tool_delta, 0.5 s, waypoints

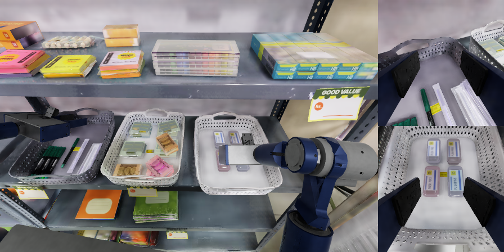R 152 436 357, -2 77 64, 100 1 2, 58. L -417 425 511, 31 50 81, 93 1 -36, 57. Base. Head 10 42. Camera 552, 0 67 75, 100 0 0

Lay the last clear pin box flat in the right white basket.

done
